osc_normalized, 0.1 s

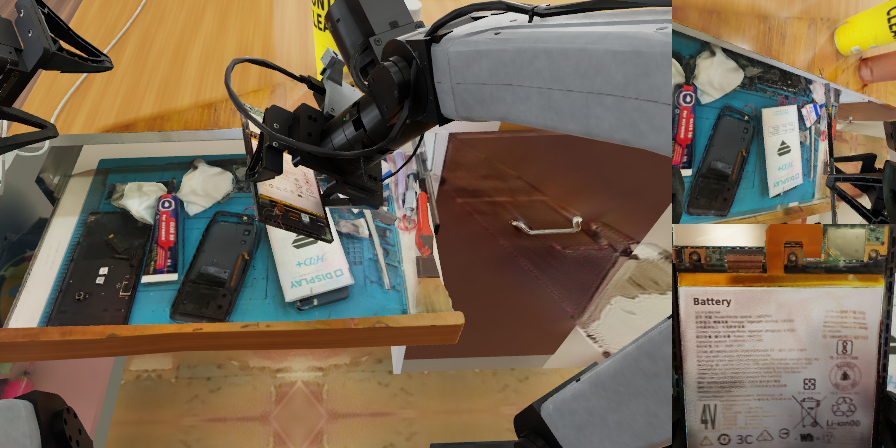R 279 17 145, 19 64 -75, 14 -77 -62, 95. L 297 218 259, 54 -49 -69, 13 -76 64, 98. Camera -92 -30 545, 62 0 -79, -3 -100 -2

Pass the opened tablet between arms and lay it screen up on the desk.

[0.005, 0.014, 0.036, 0.108, 0.027, -0.006, -0.09, 0.016, -0.033, -0.025, -0.105, -0.020, 0.015, -1.00]
